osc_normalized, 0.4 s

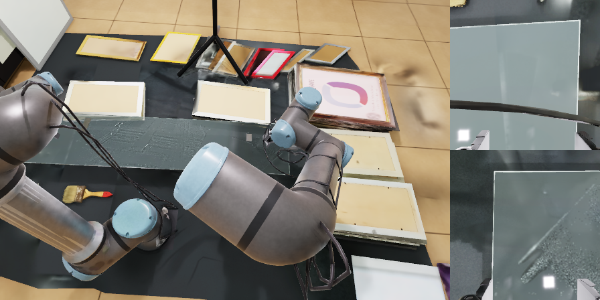R 333 -257 85, 0 8 -100, 3 100 8, 88. L 329 687 83, 0 -8 -100, 4 100 -8, 88. Camera -142 -40 940, 46 0 -89, 4 -100 2

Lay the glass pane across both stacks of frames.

[0.145, 0.013, -0.003, 0.000, 0.000, 0.000, -1.00, 0.130, 0.011, -0.004, -0.006, -0.007, 0.018, -0.99]
